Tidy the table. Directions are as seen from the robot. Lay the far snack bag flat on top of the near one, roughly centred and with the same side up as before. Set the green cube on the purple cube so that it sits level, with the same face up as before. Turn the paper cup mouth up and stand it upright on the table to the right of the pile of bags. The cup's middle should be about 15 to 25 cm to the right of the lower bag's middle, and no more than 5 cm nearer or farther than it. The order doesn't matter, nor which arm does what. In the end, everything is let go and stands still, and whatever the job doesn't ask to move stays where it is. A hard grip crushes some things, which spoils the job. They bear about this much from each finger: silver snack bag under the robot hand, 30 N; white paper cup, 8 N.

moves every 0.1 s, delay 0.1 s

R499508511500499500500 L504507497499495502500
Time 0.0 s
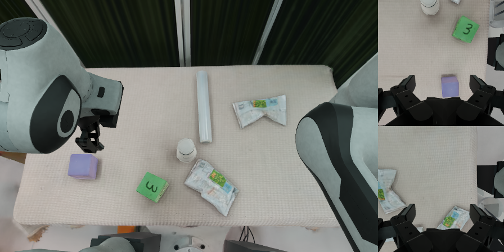C568 R572644287500600496488496401085e559557174 L445642300500600499492499400085e435558183

R499517523500498500500 L509514495497490505500
R498530541500496500500 L516525492495483509500
R497535550501494500500 L519530492495478511500
R497537554501494500500 L521533491495478511500
R497537552500495500500 L521532490495478511500
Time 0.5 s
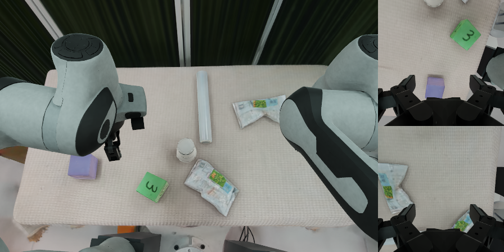C568 R571657304501600498495498400085e562551195 L452653296488599490521493403085e440555189

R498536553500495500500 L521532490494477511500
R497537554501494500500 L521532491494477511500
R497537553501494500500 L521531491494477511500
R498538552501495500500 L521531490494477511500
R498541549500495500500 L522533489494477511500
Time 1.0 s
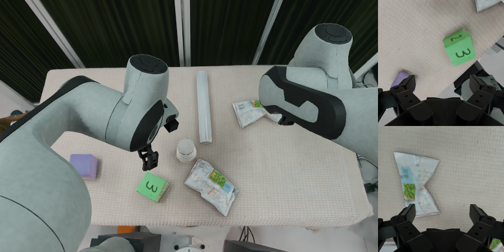C568 R570677332501600499505499400085e564553231 L462670289476593472562493422085e447551209

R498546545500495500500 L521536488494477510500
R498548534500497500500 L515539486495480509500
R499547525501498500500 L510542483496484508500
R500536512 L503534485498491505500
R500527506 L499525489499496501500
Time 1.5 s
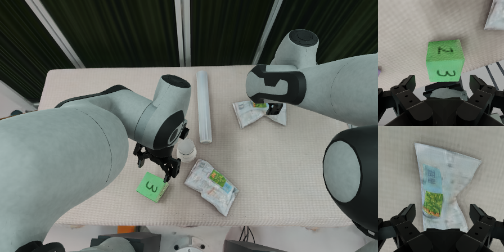C568 R569702349500600500511500401085e566566257 L470690281474585454587499450085e448551233

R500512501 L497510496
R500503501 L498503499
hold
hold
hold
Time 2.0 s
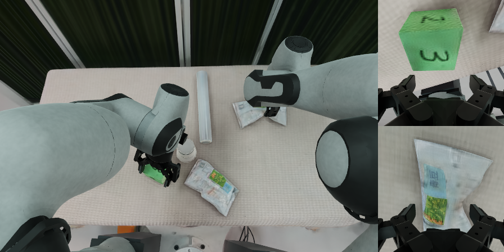C568 R569706350500600500512500401085e566569261 L469695279475585453588500452085e448552237

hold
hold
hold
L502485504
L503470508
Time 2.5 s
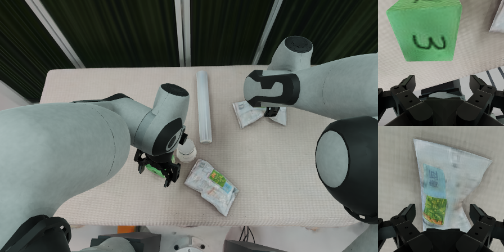C568 R569706350500600500512500401085e566569261 L470694279475585453588499452085e448552238

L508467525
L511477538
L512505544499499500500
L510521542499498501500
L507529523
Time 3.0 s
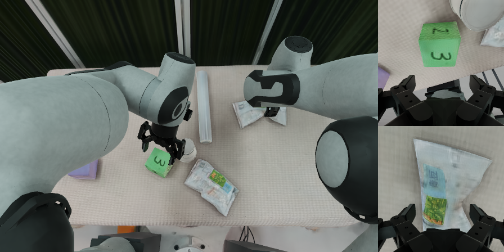C568 R569707350500600500512500401085e566569261 L474686296475585453588499453085e447553243

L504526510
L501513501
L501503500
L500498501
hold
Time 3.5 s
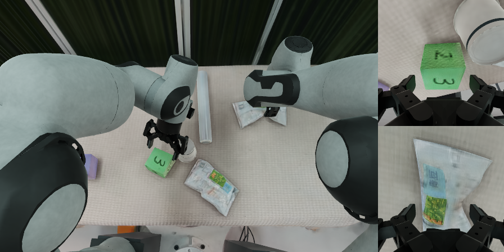C568 R569707350500600500512500401085e566569261 L475695300475584453588500453085e447558255

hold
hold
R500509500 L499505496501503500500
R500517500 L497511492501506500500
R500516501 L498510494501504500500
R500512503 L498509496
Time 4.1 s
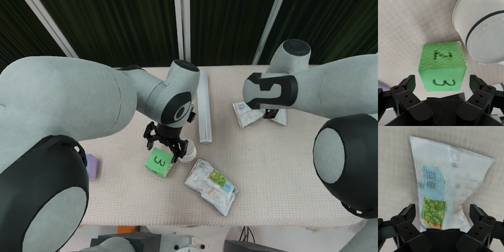C568 R569711350500600499512499401085e566571262 L475697298473585454586500449085e447558255

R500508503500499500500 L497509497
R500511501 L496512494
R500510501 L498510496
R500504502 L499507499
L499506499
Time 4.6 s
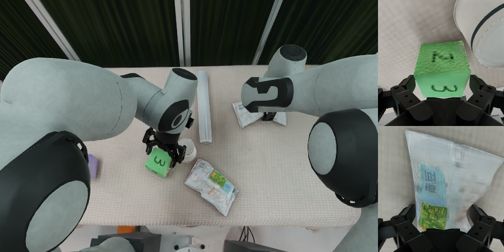C568 R569715350501600499512499401085e566573265 L473702296473585455586500449085e447559257

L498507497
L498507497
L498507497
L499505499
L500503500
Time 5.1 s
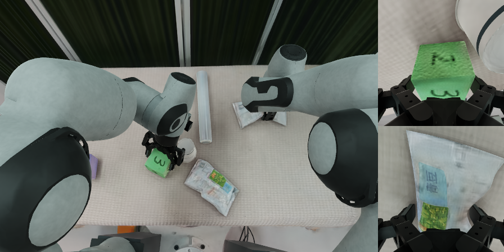C568 R569715350501600499512499401085e566573265 L472704294473585455586500449085e447559258

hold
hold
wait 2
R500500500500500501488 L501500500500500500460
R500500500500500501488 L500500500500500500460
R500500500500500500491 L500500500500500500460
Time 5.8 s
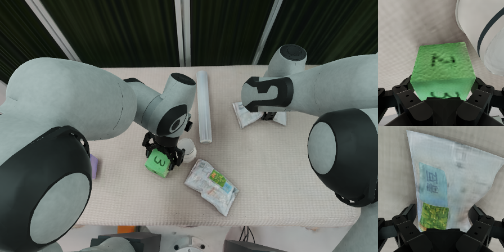C568 R569715350500600499513499401078e566573265 L472705294473585455586500449077e447560258

L500499500500500500460
R498486497500501500500 L500500499500500500460
R497471495 L500500499500500500460
R487458480500506500500 L500486500500500500460
R478457467500511500500 L500472500
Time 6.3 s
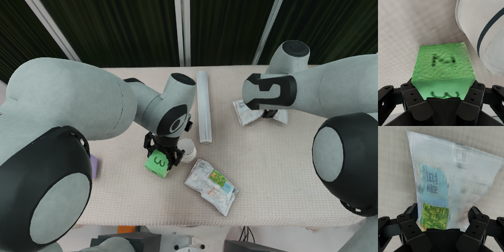C568 R568708349500600500510500400073e566570261 L472704294473585455586501449064e447559256

R470473454500514500500 L493451499500498500490
R470484452500515500500 L485443498499497499490
R470494451500515500500 L467450497499493499490
R468495451501516500500 L455460497500490499490
R468494451501516500500 L444479496500488499490
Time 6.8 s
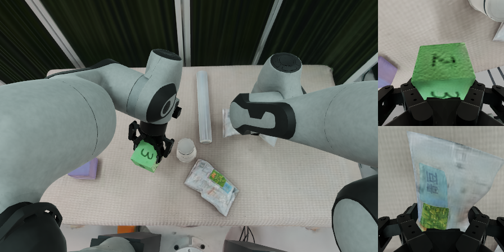C568 R552697326500600499483499401074e561557241 L463681294476585453590501456064e446552237

R468494450501516500500 L441488496500487499490
R468495451500516500500 L440495496499487499490
R468495451500516500500 L439495497500487499490
R468495452501516500500 L439494498500488500490
R468496451501516500500 L439496497500488500490
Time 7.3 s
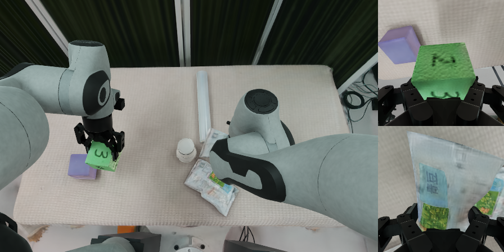C568 R534695300500600499454499411074e558551223 L430675293490585448598500481064e441550230

R469502453501515500500 L446502498500489500490
R471507457500514500500 L452508499500490499490
R482514473500509500500 L471515501500494500490
R490517486501505500500 L484518501500497500490
R498512498 L497510502
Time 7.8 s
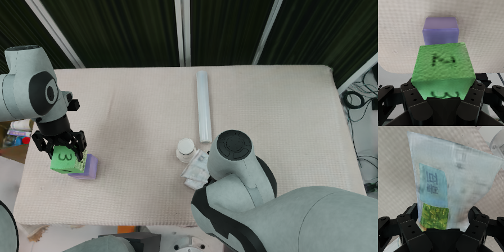C568 R521699280500600499435500424074e556550213 L407679292499585447600500498064e435551234

R500504499 L499502501
R501497501 L499497501
R501498500
hold
hold
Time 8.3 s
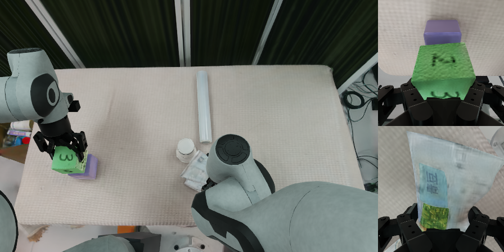C568 R520701280500600500434500425074e555550216 L406681292499585447600500499064e434551236

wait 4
R500505500 L500506500
R500510500 L500511500
R500513500 L500514500
R500509501 L499509500
R499506501 L499506501
R499506501 L499507501
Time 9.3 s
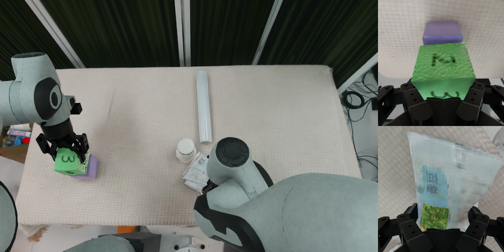C568 R521704279500600500434500425074e553551221 L406684292499585447600500499064e433552238

R499509500 L500509500
R499509501 L500510500
R499507501 L500507501
R499504501 L500504501
L500502500
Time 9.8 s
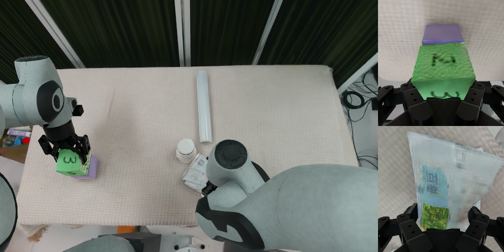C568 R521708279500600500434500425074e553552225 L406687292499585447600500499064e432552240

hold
hold
R499500501499500500512 L500501501500500500521
R500500501499500500512 L500501500500500500521
R500500500499500500509 L500501500500500500521
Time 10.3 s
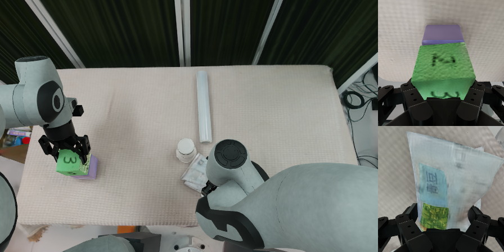C568 R520708279500600500434500425080e553552225 L406688292499585447600500499068e432552240

L500500500500500500514
R503485500 L500488508499500500505
R505469502 L500476516
R521451504 L515468523498496499500
R534446505 L530470523496492498500
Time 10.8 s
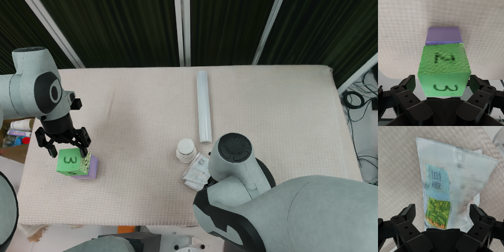C568 R523699281500600500433500425085e555551215 L406682297500584447600500500085e432553241

R549451510 L550485519493488497500
R553457512 L560496517491484496500
R556463513 L565503515491482495500
R556463513 L564499516491482496500
R555462513 L563496516491483496500
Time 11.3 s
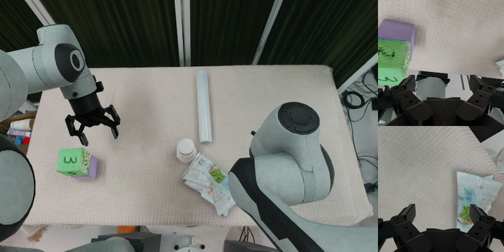C568 R548676287500600500433500426085e563552187 L435677306520576438596497527085e433556250

R555462512 L564498516491483496500
R552465512 L564499517491482496500
R548467511 L564498516491483495500
R535476508 L564505513492484496500
R525483505 L563513508493485497500
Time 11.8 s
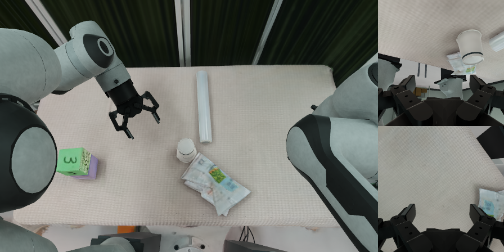C568 R576657294500600500433500426085e563554181 L469677313545563437582498557085e435561261

R510493502 L552526500495489497500
R503497500 L541532493497492497500
L524530492498495499500
L515523492
L506508498
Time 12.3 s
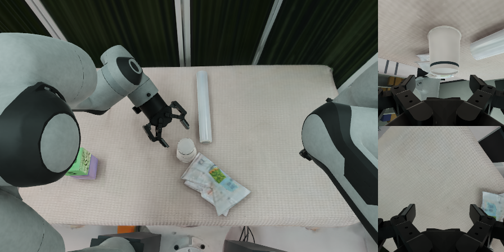C568 R580655295500600499433500425085e563553182 L490691311556557440572501569085e438566269

L503501500
L500497501
L501497500
L501497500
L501498500
hold
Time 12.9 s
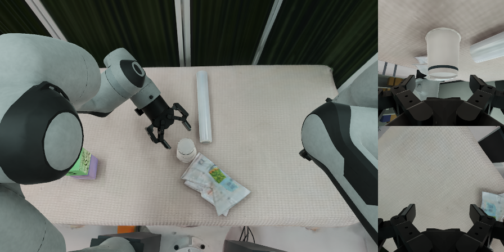C568 R580654295500600499434500425085e563553182 L491692311556557440572501569085e438567270

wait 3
L507506493
L513512486
L511511489
L509510493
L508508495
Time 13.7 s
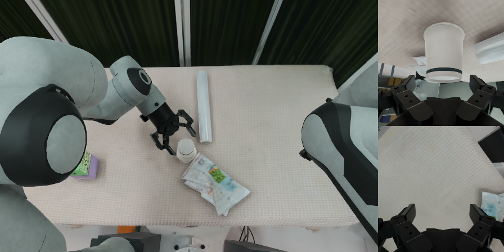C568 R580654294500600499433500425085e563553182 L496695306557557440572501569085e440567270

L511511491
L508509493
L505506496
L504505497
L506506496
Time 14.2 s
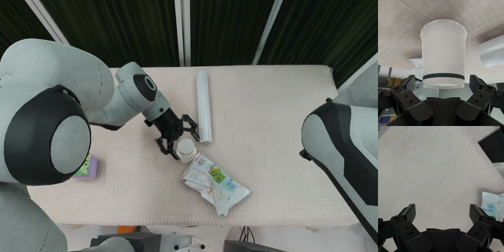C568 R580654294500600499433500425085e563553182 L499699303557557440572501569085e441568271

L506506496
L505506497
L504506497
L504505497
L502503499
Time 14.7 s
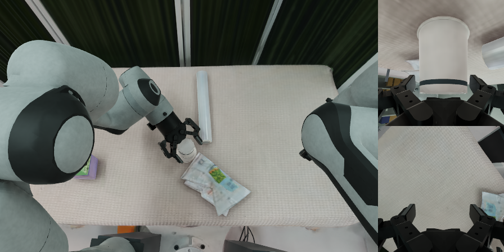C568 R580654294500600499433500425085e563553182 L501701301557557440572501569085e442568271

hold
hold
hold
hold
R485499503501496502500 L500501500501500499467
R470497506502493504500 L500500500501500499467
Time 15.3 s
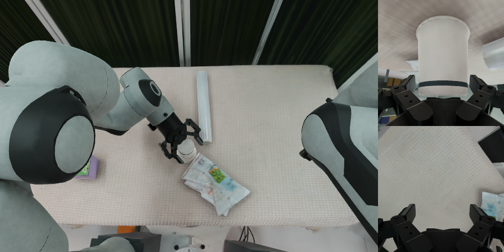C568 R579654295500600499434500425085e564553182 L502701301557557441572500569083e442568271

R448495511502489507500 L500500500500500500470
R438494514503487508500 L500500500500500500479
R433493516503486508500 L500500500500500500489
R434494516503486508500
R434494516502486509500 L494485503501501499500
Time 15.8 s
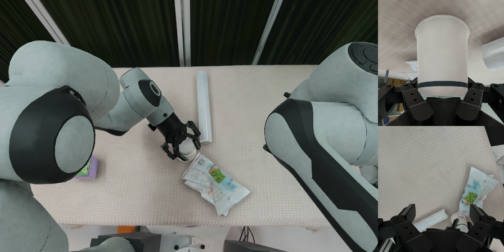C568 R550651300488599503454497411085e567553185 L502701301557557441572500569051e442567270

R434494516502485509500 L489471506503502499500
R434494516503485508500 L482462509512507495500
R434493516503486508500 L481465507519513492500
R434496515503486508500 L485481503521514491500
R434499516502486508500 L490492503522515491500
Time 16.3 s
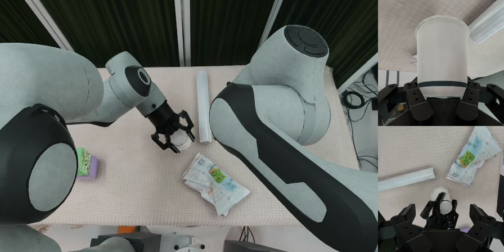C568 R515648308472596503481498402085e566550198 L495687305555564446580479556052e441560259

R440510514502489507500 L492500502523514490500
R446519512501491506500 L492499502523514490500
R465524507501495503500 L491496502523514490500
R479522505500498502500 L492496502522514491500
R493511502 L492497502522514490500
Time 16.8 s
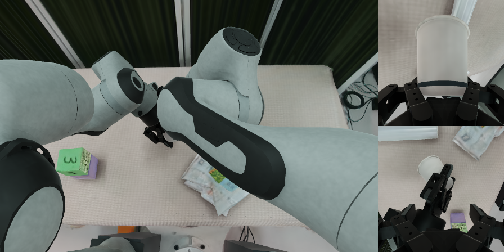C568 R489655313463593500498499400085e559550214 L490685307554574460584448516052e442555248

R498503501 L492498503523514490500
L491497503523514490500
L492496502523514490500
L492496503522514490500
L491497503522514490500
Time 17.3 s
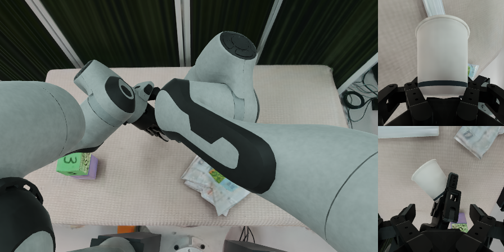C568 R488657313463593500498500400085e558550216 L486683309559577477570436467052e442552238

L492497503522514490500
L492496503523513490500
L492496503523514490500
L492496503523514490500
L492496503522514490500
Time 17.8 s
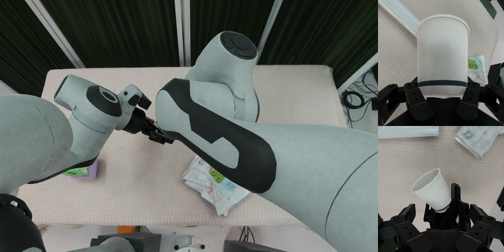C568 R488657313462593500498500400085e558550216 L482681311569572491543449426052e441551234

L491496503522514489500
L492496503522514489500
L491497504523514490500
L493497504521513491500
L494496504519512491500
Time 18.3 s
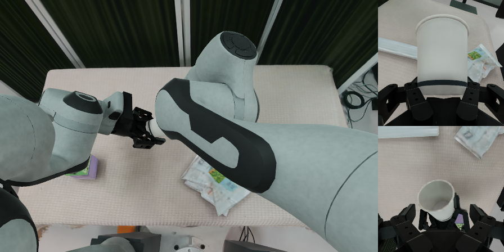C568 R488657313462593500498499400085e558550216 L477679312580560498512481403052e439551236

L495498503514510493500
L495499502510507495500
L498499501505503498500
hold
hold
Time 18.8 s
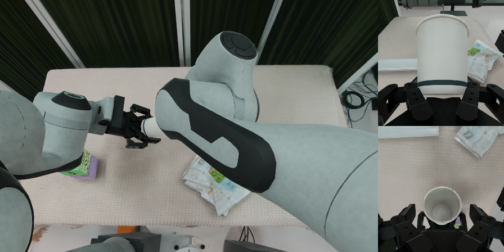C568 R488657313462593500498499400085e557550216 L475678314585553498498500400052e436552240

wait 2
R494509500
R489519500
R487524501
R491520501
R494512501
